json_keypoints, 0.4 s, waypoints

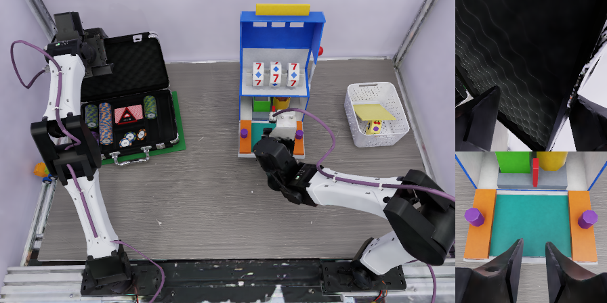R 331 -99 140, 93 -6 -35, -6 -100 0, 24. L 608 381 208, 70 13 -71, 69 13 71, 71. Camera -168 15 970, 49 1 -87, -1 -100 -2
{"right": {"points": [219.0, -92.2, 182.1, 332.5, -77.1, 140.0, 329.8, -121.0, 140.2]}, "left": {"points": [524.6, 364.6, 292.6, 639.8, 386.5, 240.2, 576.4, 374.6, 175.5]}}

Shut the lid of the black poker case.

{"right": {"points": [219.6, -93.4, 181.1, 333.1, -77.7, 139.2, 330.7, -121.8, 139.4]}, "left": {"points": [477.7, 355.8, 300.7, 590.8, 378.0, 244.0, 525.2, 364.5, 181.7]}}
